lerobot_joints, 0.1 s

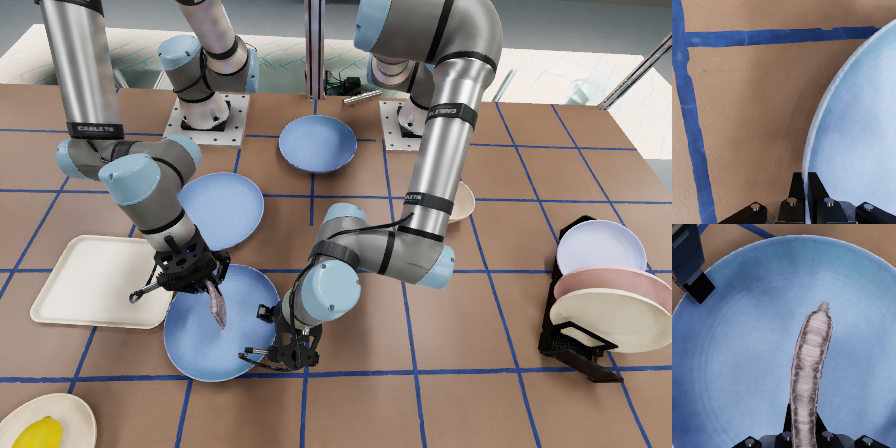R joints 88 -65 113 -158 -78 -31, 629 -209 73, 34 19 -92, 51 -86 0, 6. L joints -107 -139 -70 -56 70 -12, 685 -69 34, -4 -36 -93, -9 -93 36, 5. Camera 813 17 707, -50 6 -87, 2 100 6
{"right_j1.pos": 87.8, "right_j2.pos": -65.4, "right_j3.pos": 113.0, "right_j4.pos": -158.0, "right_j5.pos": -78.4, "right_j6.pos": -30.8, "right_grip.pos": 7, "left_j1.pos": -107.0, "left_j2.pos": -139.2, "left_j3.pos": -70.0, "left_j4.pos": -55.8, "left_j5.pos": 69.6, "left_j6.pos": -12.0, "left_grip.pos": 6}

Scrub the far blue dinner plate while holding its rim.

{"right_j1.pos": 87.8, "right_j2.pos": -66.0, "right_j3.pos": 112.8, "right_j4.pos": -157.2, "right_j5.pos": -78.4, "right_j6.pos": -30.9, "right_grip.pos": 0, "left_j1.pos": -106.9, "left_j2.pos": -139.0, "left_j3.pos": -70.1, "left_j4.pos": -55.9, "left_j5.pos": 69.6, "left_j6.pos": -12.0, "left_grip.pos": 35}
